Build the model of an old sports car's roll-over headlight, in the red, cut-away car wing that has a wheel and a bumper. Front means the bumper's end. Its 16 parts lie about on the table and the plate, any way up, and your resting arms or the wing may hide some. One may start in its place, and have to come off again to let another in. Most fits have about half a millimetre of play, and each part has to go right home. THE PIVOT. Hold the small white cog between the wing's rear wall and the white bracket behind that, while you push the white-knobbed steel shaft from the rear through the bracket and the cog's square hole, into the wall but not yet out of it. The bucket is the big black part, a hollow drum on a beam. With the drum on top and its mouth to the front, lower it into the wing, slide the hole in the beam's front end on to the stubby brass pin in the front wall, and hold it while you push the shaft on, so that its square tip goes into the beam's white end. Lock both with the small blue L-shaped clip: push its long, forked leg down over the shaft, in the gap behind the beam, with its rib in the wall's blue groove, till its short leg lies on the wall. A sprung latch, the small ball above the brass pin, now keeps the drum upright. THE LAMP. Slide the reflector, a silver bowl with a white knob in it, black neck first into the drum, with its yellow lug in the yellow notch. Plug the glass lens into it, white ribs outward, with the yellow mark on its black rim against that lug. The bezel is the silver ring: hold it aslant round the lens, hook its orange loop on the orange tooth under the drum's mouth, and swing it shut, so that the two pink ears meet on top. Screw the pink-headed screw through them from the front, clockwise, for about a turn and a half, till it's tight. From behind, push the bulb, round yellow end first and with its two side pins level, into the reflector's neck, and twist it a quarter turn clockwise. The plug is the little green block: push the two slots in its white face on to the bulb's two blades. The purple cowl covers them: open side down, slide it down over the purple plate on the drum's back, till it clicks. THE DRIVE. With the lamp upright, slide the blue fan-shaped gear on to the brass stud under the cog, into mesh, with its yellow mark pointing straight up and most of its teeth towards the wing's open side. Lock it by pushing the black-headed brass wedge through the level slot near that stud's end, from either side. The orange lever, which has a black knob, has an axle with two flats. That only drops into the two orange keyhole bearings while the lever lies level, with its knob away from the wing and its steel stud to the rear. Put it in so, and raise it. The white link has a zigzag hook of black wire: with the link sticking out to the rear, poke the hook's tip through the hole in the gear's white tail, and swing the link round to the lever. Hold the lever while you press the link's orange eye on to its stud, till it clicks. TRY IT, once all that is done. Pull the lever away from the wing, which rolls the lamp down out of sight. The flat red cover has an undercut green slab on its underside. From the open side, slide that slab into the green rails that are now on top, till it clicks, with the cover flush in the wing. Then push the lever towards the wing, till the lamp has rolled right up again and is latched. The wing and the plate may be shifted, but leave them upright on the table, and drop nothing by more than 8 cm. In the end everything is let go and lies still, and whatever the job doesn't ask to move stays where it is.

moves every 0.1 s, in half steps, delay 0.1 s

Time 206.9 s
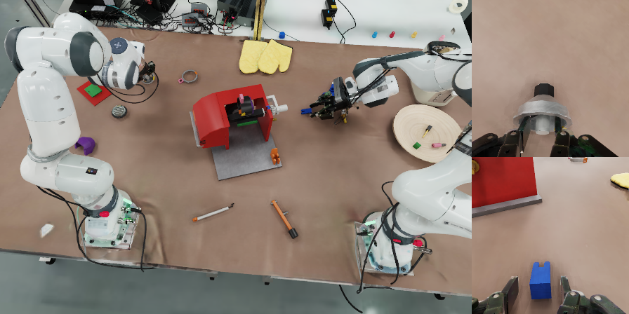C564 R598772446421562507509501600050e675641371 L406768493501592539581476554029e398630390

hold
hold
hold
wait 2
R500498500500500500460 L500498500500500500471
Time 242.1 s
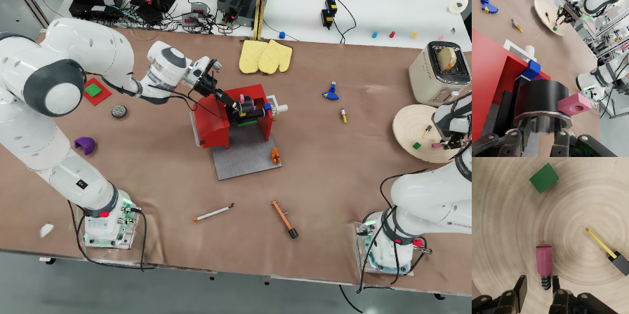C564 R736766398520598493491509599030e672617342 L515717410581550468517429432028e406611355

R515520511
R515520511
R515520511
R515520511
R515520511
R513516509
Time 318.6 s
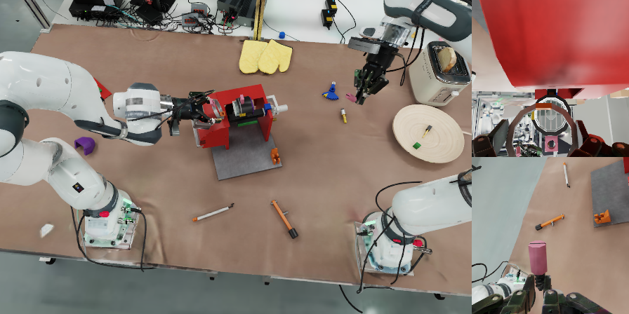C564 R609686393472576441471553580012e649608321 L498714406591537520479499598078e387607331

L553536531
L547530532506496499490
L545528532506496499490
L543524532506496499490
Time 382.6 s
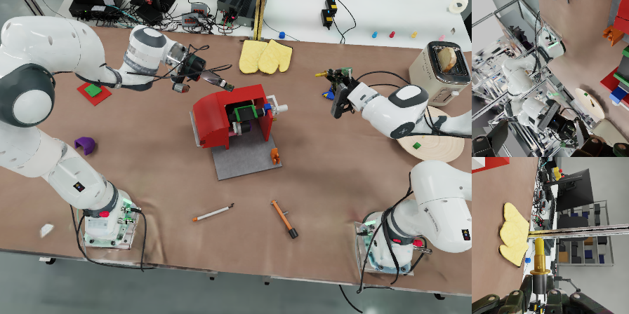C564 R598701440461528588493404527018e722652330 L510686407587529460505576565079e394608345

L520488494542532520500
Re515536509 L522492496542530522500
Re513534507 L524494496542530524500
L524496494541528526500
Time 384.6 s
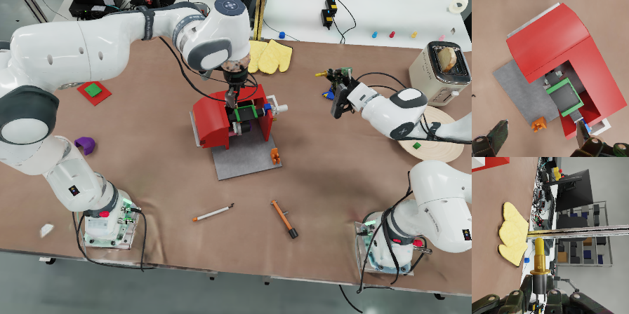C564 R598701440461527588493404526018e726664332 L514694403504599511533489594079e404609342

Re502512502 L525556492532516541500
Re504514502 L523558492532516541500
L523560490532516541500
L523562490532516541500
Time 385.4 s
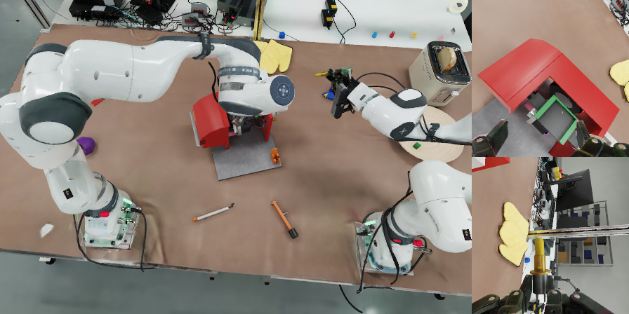C564 R598701440461527588492404527018e727666332 L516706402476584549555470578079e420614345

Re504514504 L519576490532516545500
L519578490532516545500
L519580490530518545500
L517584490530518545500
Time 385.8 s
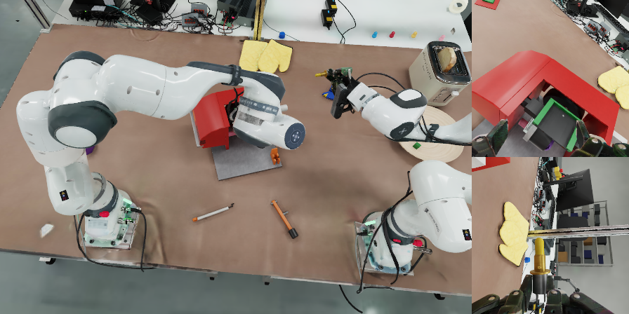C564 R598701440461527588492404527018e727667332 L518715401466564569570468564079e433620345

L515586493530520545500
L511584493528518544500
L509578493524518540500
Re502512502 L507570493519514534500
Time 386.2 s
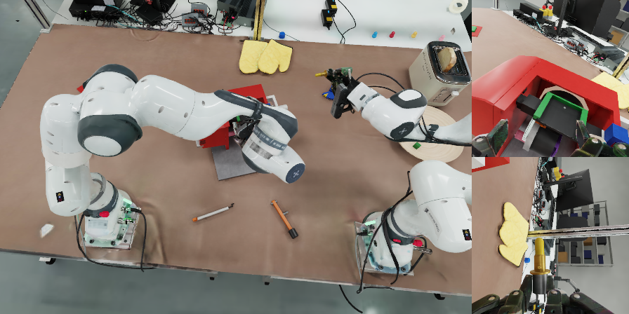C564 R598701440461527588493404527018e727668332 L519724400464547581581472552079e442627344

Re502514502 L506550495512508525500
L502540498510506521500
L502534498508504519500
L500534498508504519500
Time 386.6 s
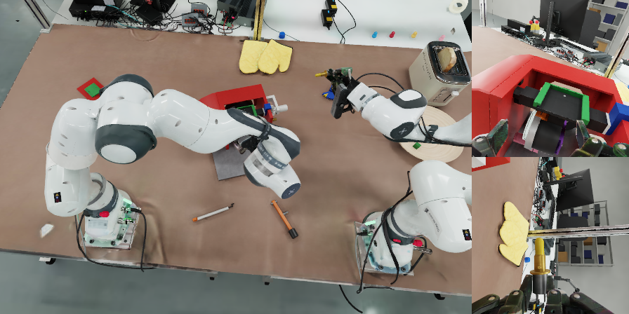C564 R598701440462528588492404527018e728669332 L520731400466536587587477543079e449633343

L500536496508504521500e533536483
L499540494508506521500e534536481
L499540494508506521500
L501540492506506522500
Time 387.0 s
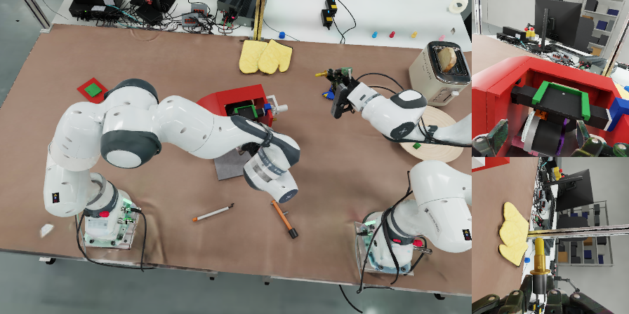C564 R598701440461527588492404527018e728670332 L520733400467531589589479540079e450635341

L499534494504504520500
Re502510502 L496528496502502518500
Re502510502 L496522496499500516500
L496518496499498514500
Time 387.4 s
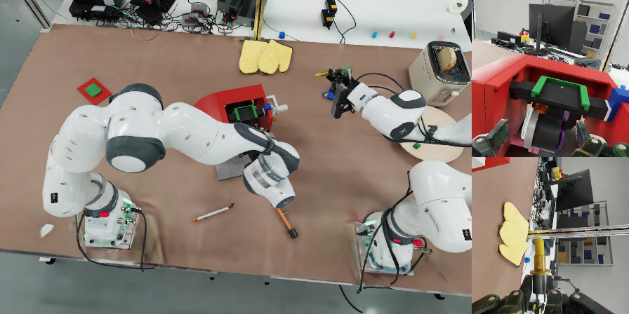C564 R598701440461527588492404527018e728670332 L521735400469528591591481537079e452637340

L496516496499498514500
L496516496499498514500
L496518496499498514500
L496518496499498514500
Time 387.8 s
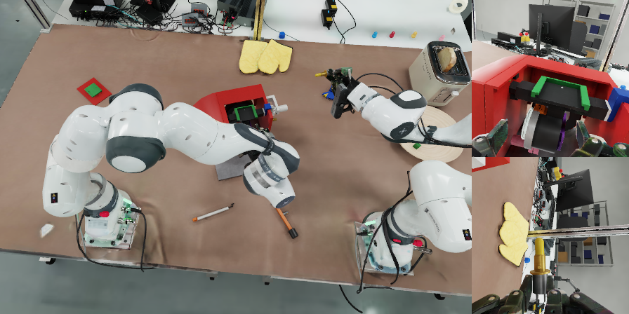C564 R598701440461527588492404527018e728671332 L521735400469528591591481537079e452637340

L496518496499498514500
L497518494499498512500
L497518494497498512500
L497518494499498510500
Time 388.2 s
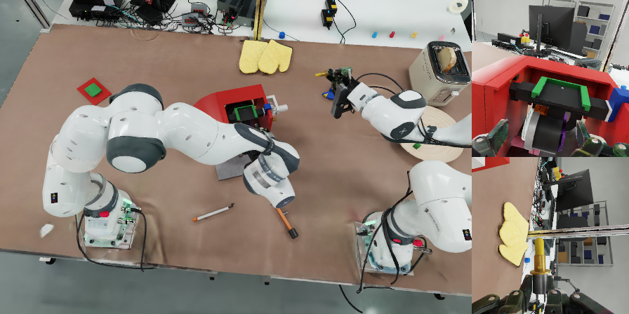C564 R598701440461527588493404527018e728671332 L521735400469527591591482537079e453637340

L497516494499498510500
L497514494499498510500
L497514494499498510500
L498514496499498508500
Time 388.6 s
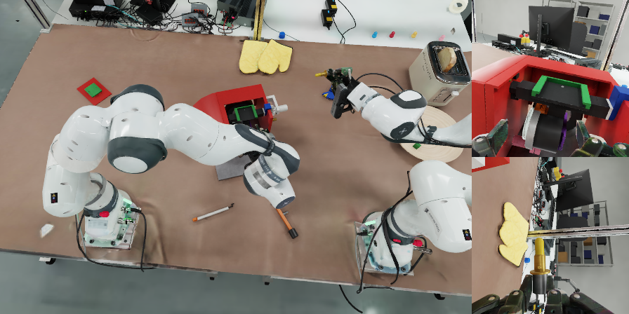C564 R598701440461527588493404527018e728671332 L521736400468527591591482537079e453638340

L498514496499498508500
L498514496499498508500
L498514496499498508500
L498514496499498508500
L498514496499498508500
L498512496499498506500
L500510496
L500506496
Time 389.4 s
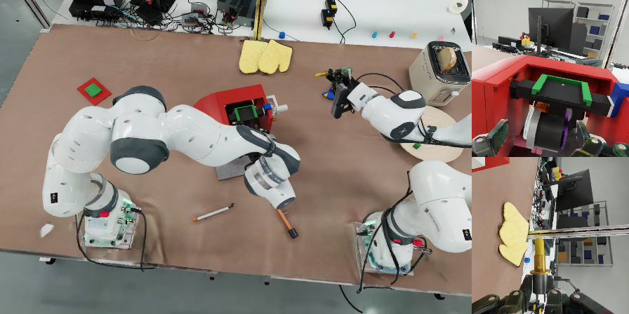C564 R598701440461527588493404527018e728671332 L520737400467526591592485537079e454639340

L500502496
L498500496
L498498496
L496500496
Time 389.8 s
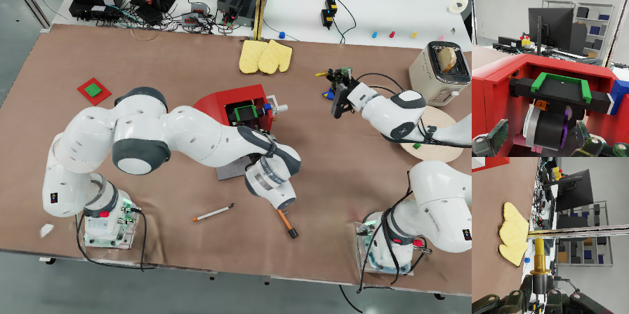C564 R598701440461527588493404527018e728671332 L521737400467526591592485537079e455640340

L496500496
L496500496
L496500496
L496500496
L496500496
L496506496500502504500
L496512500503506508500
L496522504509510515500
L499530508514516519500
L499536514520522524500
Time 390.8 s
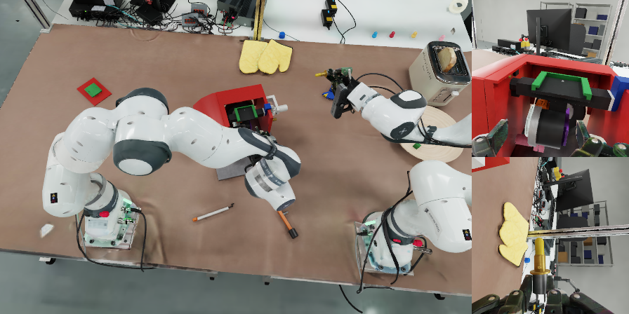C564 R598701440461527588493404527018e728671332 L520739400468524592593489536079e456641339

L500538518523524526500
L499528516518520520500
L500522518513514515500
L500514520509510507500
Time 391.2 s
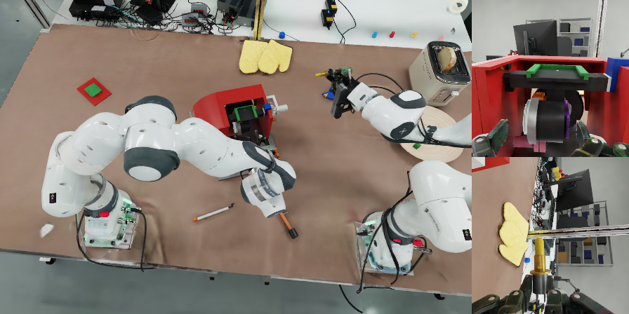C564 R598701440461527588493404527018e728671332 L520745401474512596596498526079e459647338

L500506522507508505500
L500506522504506504500
L500508522502506502500
L500510522502506502500e501502492
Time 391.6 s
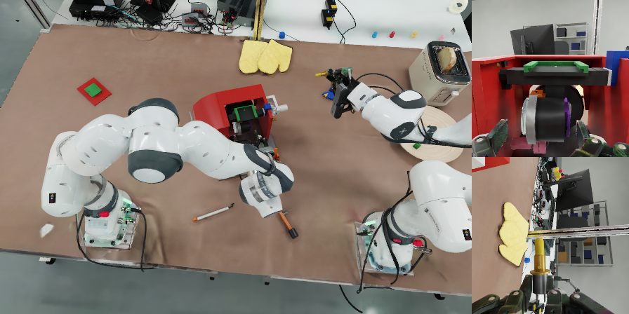C564 R598701440461527588493404527018e728671332 L520746403475509596597499526079e460648338

L500514522502506502500e501502494
L502514518500506500500
L503514512500506500500
L505512508498506500500
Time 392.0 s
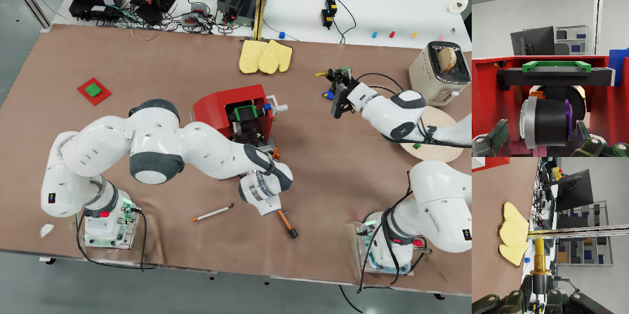C564 R598701440461527588493404527018e728671332 L519747405474507596597499526079e461649338

L507508507498506498500
L507508507498506498500
L507508507498506498500
L507508507498506498500
L507508507498506498500
L505504506
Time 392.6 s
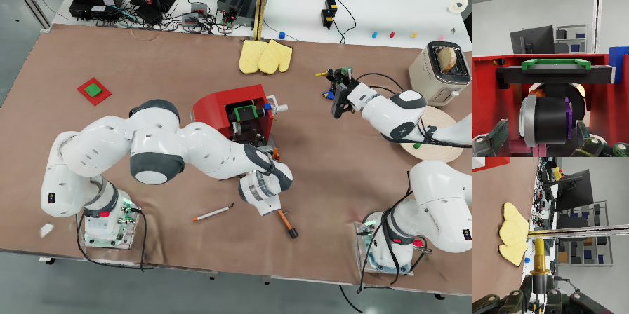C564 R598701440461527588493404527018e728671332 L519748405475508596597500525079e461649338

L502502504
hold
hold
hold
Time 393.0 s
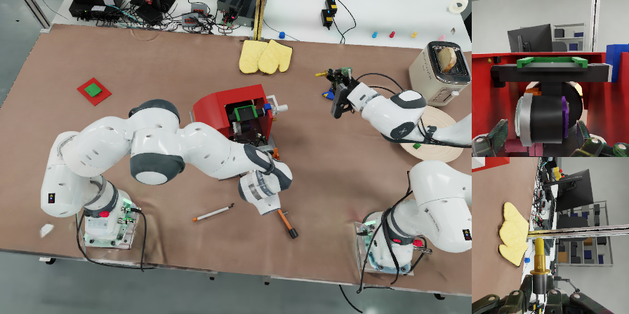C564 R598701440461527588493404527018e728671332 L520748406476509597597499524079e461649338

hold
hold
hold
hold
hold
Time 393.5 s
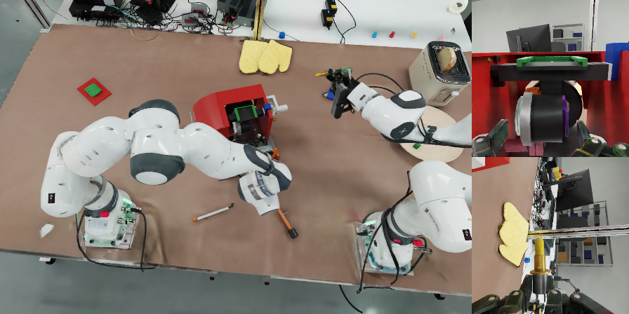C564 R598701440461527588493404527018e728671332 L520748406477508597597500523079e461649338

hold
L498496500
L496496504
L495498509
L493498515
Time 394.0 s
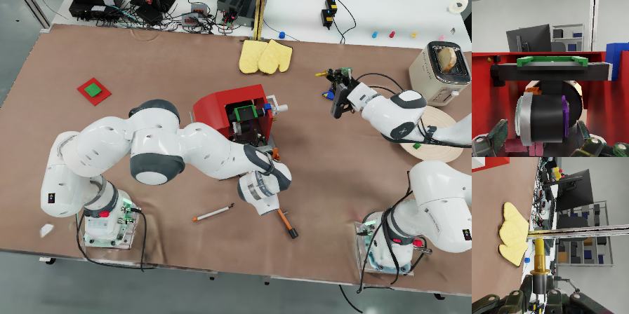C564 R598701440461527588493404527018e728671332 L520749406477508597597500523079e461649338

L492498521
L494498517
L494498517
L494498517
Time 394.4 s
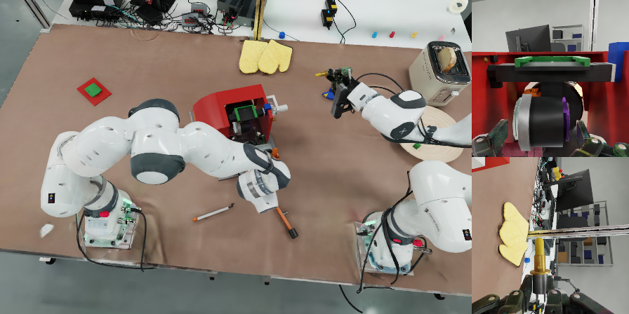C564 R598701440461527588493404527018e728671332 L519749409477508597597499523079e461649338

L492500519
L492500517
L492500519
L492500519
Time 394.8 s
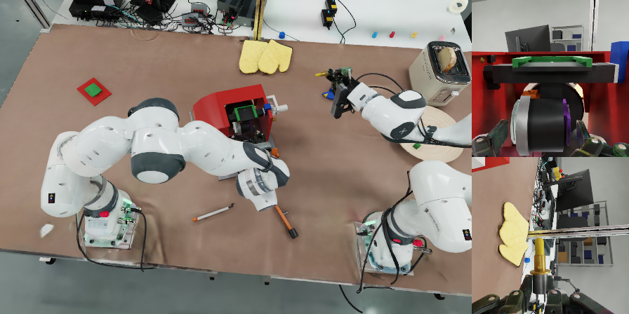C564 R598701440461527588492404527018e728671332 L519749411477507597597500523079e461649339

L493500515
L495500511
L495498507
L496498504
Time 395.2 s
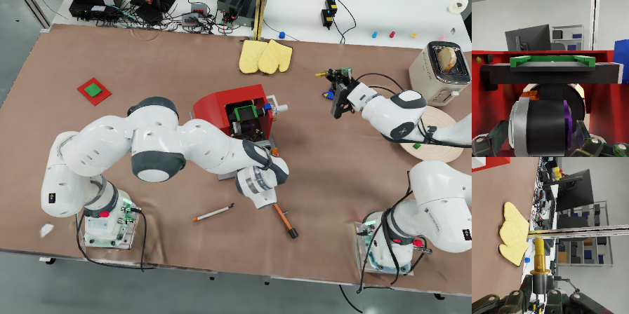C564 R598701440461528588492404527018e728671332 L518749412477507597597500523079e461649339

L496498504
L496498504
L496498504
L496498504
L496498502
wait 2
